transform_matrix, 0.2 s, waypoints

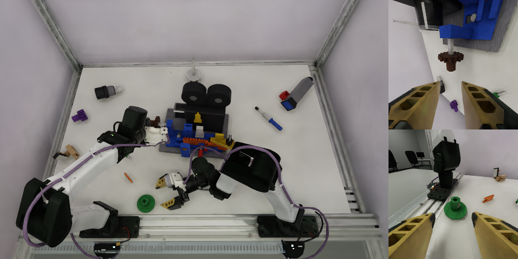R 96 129 56, -31 93 -18, 95 31 -1, 60. L 326 192 136, 68 -7 -73, -72 9 -68, 36. Camera -159 -4 966, 49 2 -87, 0 -100 -2
right matrix: -0.047 0.949 -0.311 0.096 0.170 0.315 0.934 0.129 0.984 -0.008 -0.176 0.056; gripper: 0.060
left matrix: -0.119 -0.725 0.679 0.326 -0.993 0.094 -0.074 0.192 -0.010 -0.683 -0.731 0.136; gripper: 0.036

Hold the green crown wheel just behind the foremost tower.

right matrix: -0.047 0.954 -0.297 0.099 0.154 0.300 0.941 0.131 0.987 -0.002 -0.161 0.059
left matrix: -0.121 -0.723 0.680 0.326 -0.993 0.095 -0.075 0.192 -0.010 -0.684 -0.730 0.136
